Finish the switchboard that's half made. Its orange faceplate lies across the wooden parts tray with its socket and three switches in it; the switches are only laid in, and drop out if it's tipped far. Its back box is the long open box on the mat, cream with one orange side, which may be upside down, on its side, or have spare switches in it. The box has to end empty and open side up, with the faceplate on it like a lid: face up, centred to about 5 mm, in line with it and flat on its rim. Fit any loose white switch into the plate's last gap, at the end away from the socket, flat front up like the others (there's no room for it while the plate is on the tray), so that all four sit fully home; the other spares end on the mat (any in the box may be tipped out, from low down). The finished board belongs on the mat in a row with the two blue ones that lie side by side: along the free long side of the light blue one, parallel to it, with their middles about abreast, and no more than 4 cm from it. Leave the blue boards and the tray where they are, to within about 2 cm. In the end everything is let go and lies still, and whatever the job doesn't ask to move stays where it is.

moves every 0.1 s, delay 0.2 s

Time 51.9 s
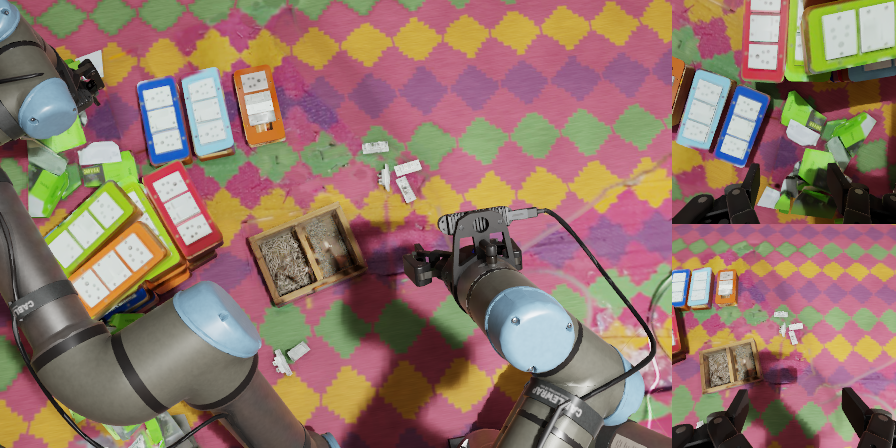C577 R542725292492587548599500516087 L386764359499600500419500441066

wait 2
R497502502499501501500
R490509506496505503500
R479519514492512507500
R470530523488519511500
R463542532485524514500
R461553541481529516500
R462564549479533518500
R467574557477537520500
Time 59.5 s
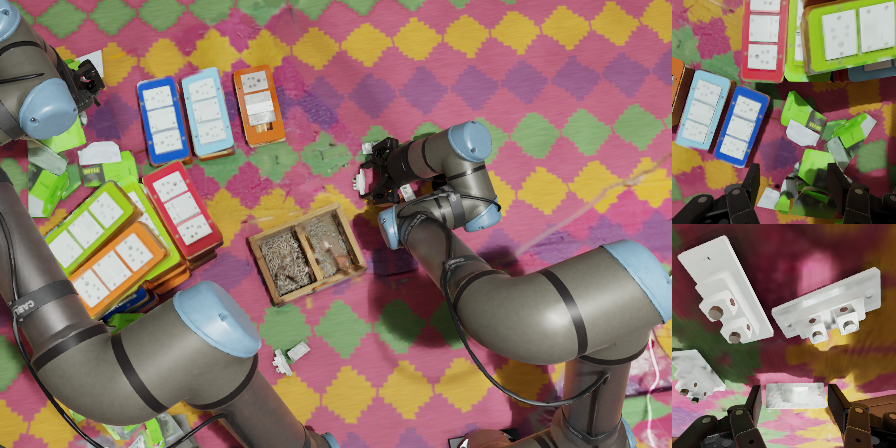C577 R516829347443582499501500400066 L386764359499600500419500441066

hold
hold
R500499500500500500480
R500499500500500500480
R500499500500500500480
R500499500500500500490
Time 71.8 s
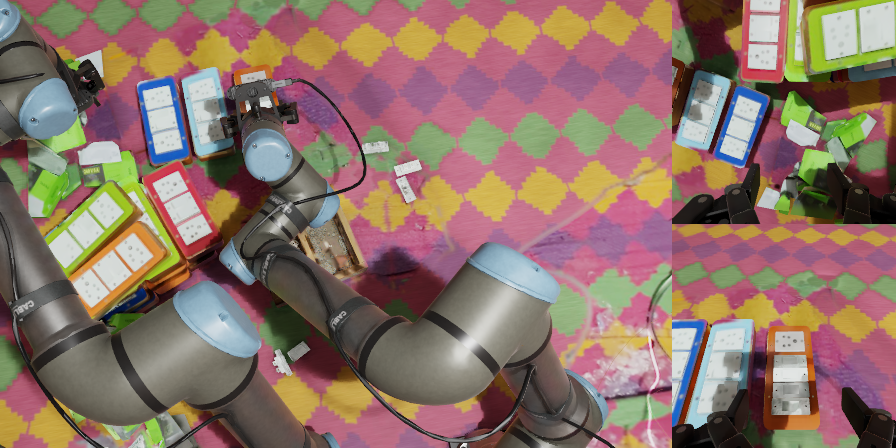C577 R462796376485577562597500523087 L386764359499600500419500441066

hold
hold
hold
hold
hold
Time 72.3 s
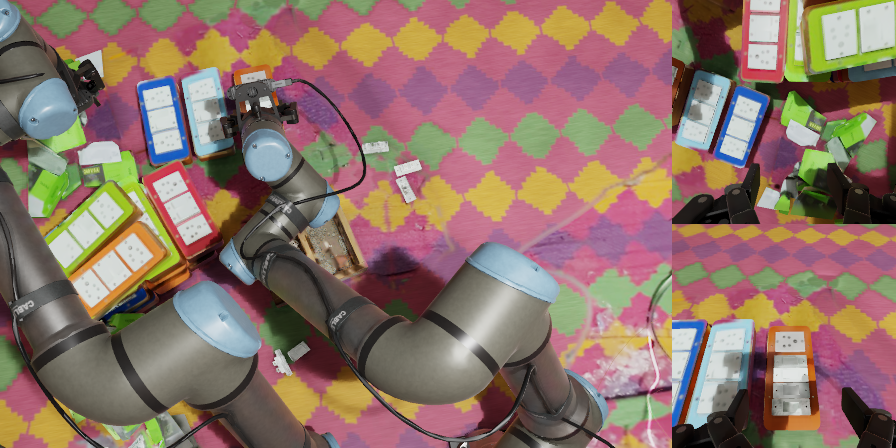C577 R462796376485577562597500523087 L386764359499600500419500441066

hold
hold
hold
hold
hold
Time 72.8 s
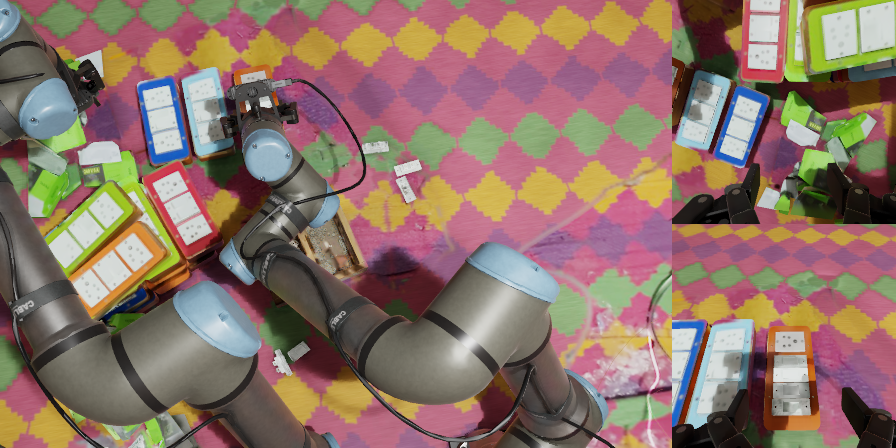C577 R462796376485577562597500523087 L386764359499600500419500441066

done
